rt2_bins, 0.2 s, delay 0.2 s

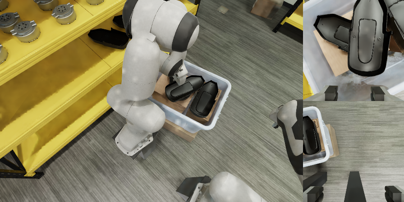R 332 -246 730, 0 1 -100, -1 -100 -1, 78. L 383 343 466, 0 4 -100, -28 -96 -4, 40. Camera -146 26 1377, 31 29 -91, 68 -73 0

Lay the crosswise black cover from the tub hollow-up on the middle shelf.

0 128 128 128 128 128 128 1 128 130 121 127 120 127 126
